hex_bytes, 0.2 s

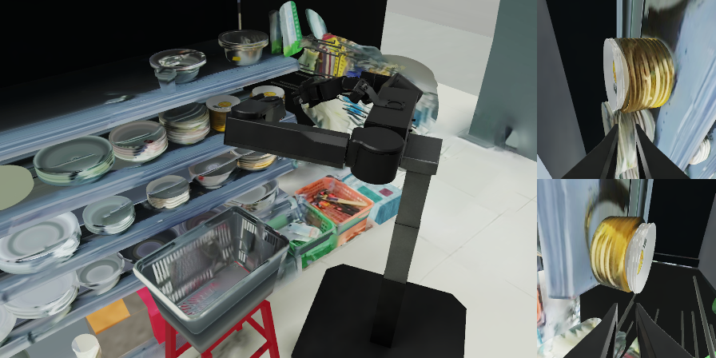R 105 738 1656, -68 42 60, -32 -91 26, 18. L -87 729 1509, -67 36 66, 26 93 -25, 16. Camera 844, 0 56 83, 100 0 0

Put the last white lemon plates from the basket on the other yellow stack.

800800800800800800D157EF81B7B9800800800D79
